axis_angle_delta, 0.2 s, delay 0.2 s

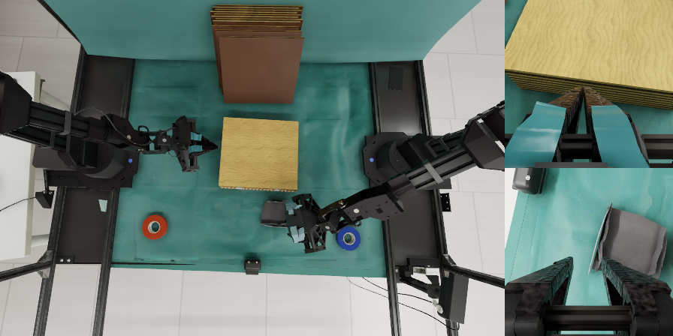R -212 -110 73, -23 52 -82, 97 18 -16, 29. L 30 118 71, 9 -86 -51, -99 -10 0, 0. Camera -162 16 794, 17 -2 -98, 0 -100 2

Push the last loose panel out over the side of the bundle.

right position: 2.3 -4.5 1.9; rotation: 0.80 0.15 0.58 18.6; gripper: 3.4
left position: -0.2 -0.1 0.1; rotation: -0.61 -0.07 -0.79 0.4
